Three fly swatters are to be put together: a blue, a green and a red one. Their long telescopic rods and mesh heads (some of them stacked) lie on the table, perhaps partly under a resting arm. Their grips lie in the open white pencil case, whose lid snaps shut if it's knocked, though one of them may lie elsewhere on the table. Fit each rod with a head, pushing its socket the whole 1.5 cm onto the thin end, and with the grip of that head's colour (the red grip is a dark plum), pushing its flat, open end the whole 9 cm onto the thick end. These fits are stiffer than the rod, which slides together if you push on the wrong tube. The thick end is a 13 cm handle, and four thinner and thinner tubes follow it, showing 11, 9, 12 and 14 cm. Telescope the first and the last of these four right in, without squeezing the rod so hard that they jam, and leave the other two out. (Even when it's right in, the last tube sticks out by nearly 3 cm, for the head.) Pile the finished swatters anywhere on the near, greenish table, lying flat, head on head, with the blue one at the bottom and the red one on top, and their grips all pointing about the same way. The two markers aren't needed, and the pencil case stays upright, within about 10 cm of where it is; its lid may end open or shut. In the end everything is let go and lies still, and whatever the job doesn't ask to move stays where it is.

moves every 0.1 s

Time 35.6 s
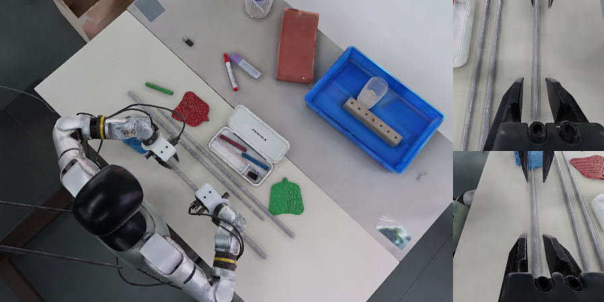C575 R486850306446564554570500571019e501815237 L468852326550573453433498425024e401812344

R527500477497501497500 L516500482495502495488
R533502471496502496500 L520500478494502494493
R524501480498502497500 L514501484496501496500
R525500480498501497500 L514501484496501496500
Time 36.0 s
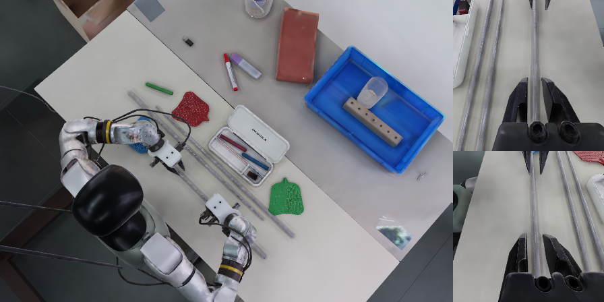C575 R494850298448568552570500571019e501810233 L474852320554566448433497426016e405816342

R528501475497501496500 L516501482496502495500
R534502469496502495500 L520501478495502494500
R525500478497502497500 L514500484497502495500
R526500479497502496500 L514500483496502495500
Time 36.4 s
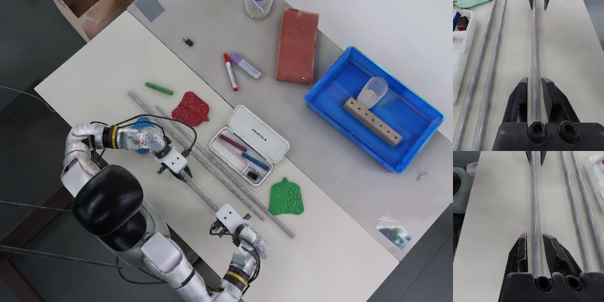C575 R502851290451572549570499571019e501807230 L479852315557561445432497426016e408820340

R527500476497502496500 L515500482496502495500
R529501474496502496500 L516500480495502495500
R525500477497502497500 L513500484496502496500
R518500484498502498500 L509499488498502497500
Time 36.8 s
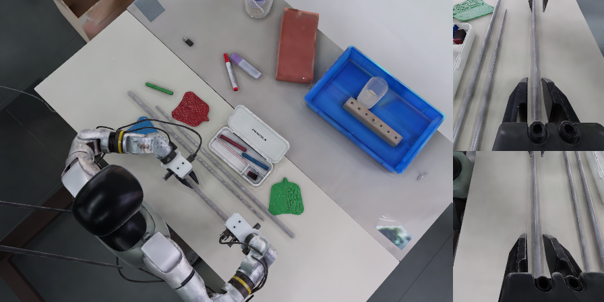C575 R509851283454575546570499571019e501804229 L484852310560555442432497427016e412823338

R516500486498502498500e504489499 L508499489498502497500
R515500487498502498500e505487499 L507499488498502497500
R513500487498502498500 L507499488498502497500
R511500491 L505499490498502497500
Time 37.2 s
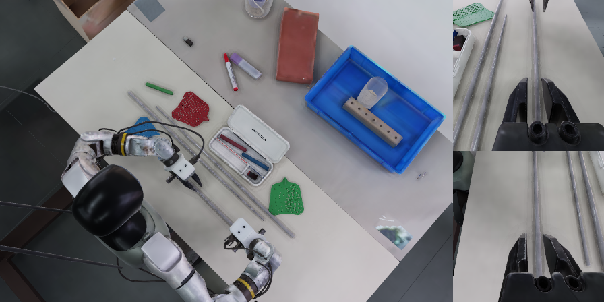C575 R512851279455577545570500571019e502802229 L486852308561552441432497427016e413824337

R511500491 L505499490498502498500
R511501490498502498500 L505498490498502498500
R511500491 L504499489498502498500
R512499491e504491501 L505498490499502498500
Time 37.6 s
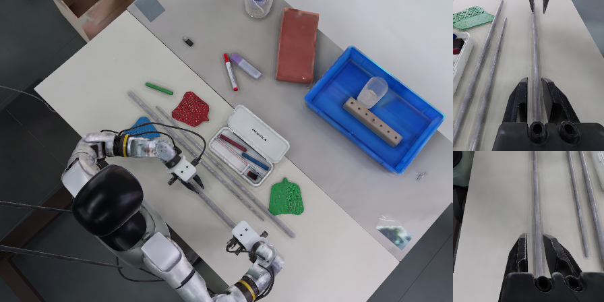C575 R514851277455578544570499571019e502801229 L488852306562551440432497427016e414825337

R511499493e505490501 L504498491499502498500
R507499495 L502499492
R504500497 L501498494
R506499497 L500498493
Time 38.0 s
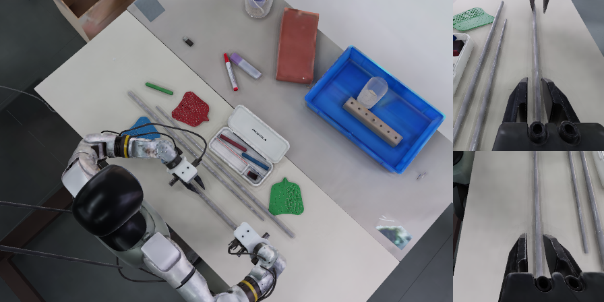C575 R515851276455578544570500572019e503800230 L488852306562550440432497427016e415825336

R506499497 L500498493
R506499496 L500497494
R504499497 L500498496
R503500498 L500498498
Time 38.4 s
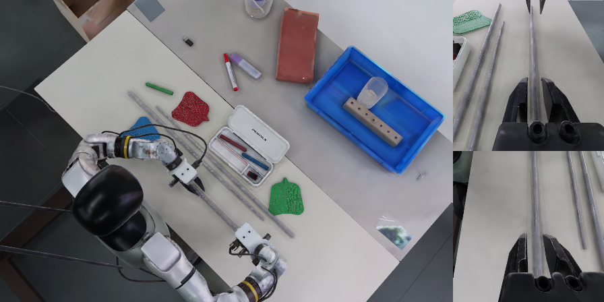C575 R516851275456578544571500571019e504799230 L488852305562550439431497428016e415825336

hold
hold
hold
hold
R498504504 L504505496
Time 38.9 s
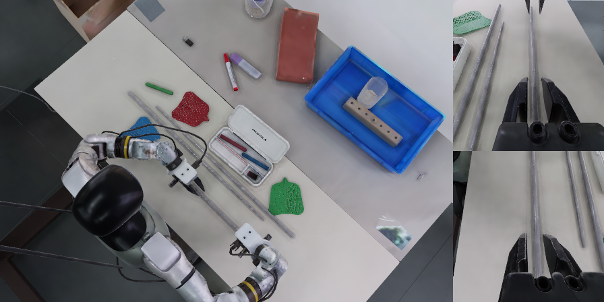C575 R516851275457578544571499570019e504799230 L488852304561549438430498428016e415825336

R498507507 L508509492
R497507506 L507510494
R497508504 L505511497
R497508503 L504510497
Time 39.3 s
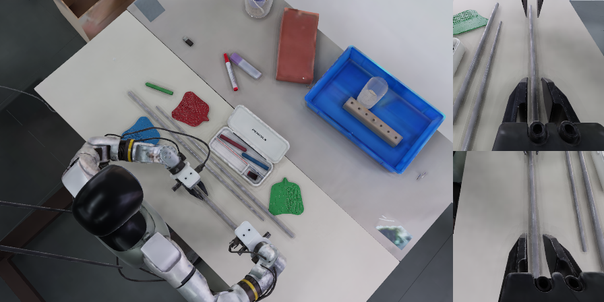C575 R516853277457578545571499570019e504801231 L491855302561549438430498428016e417826334

R498508504 L503510498
R499508501 L501509499
R499509500e503501504 L500510500
R499507500e503499503 L500508500
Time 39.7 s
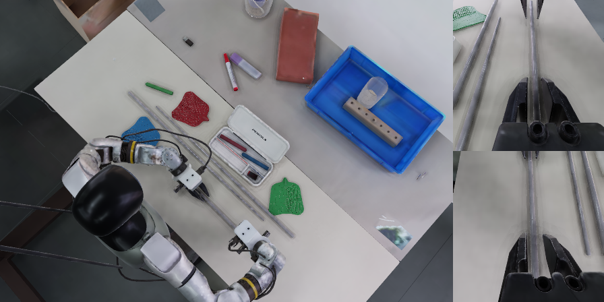C575 R516855278457578545572499570019e504802232 L491857301562549439430498428016e418827334

R499507500 L499509500
R499507500 L499510500
R499506500 L499508500
R498504500 L499506500
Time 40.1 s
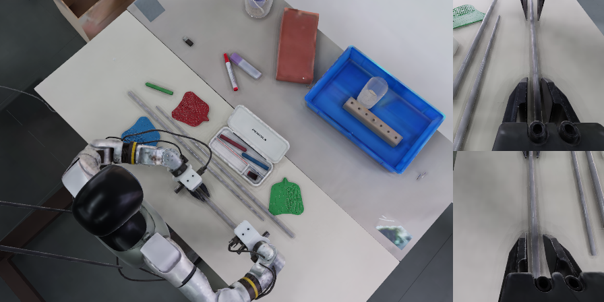C575 R516857278457579545572499570019e504803232 L492858301562549438430499429016e419827333

R499502500 L498506501
L498505501
L497505501
R499501501 L497505501
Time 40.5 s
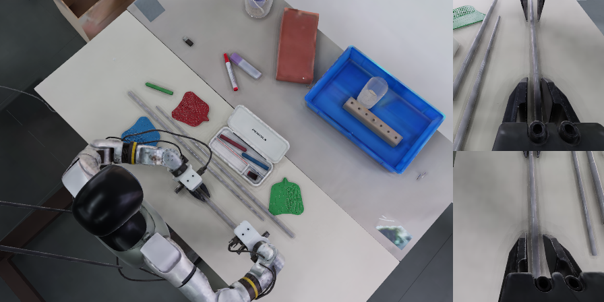C575 R516858278457579545571499570019e504803232 L492858301562548438430499429016e419828333

L498505500
L498505500
L498505501
L498504501
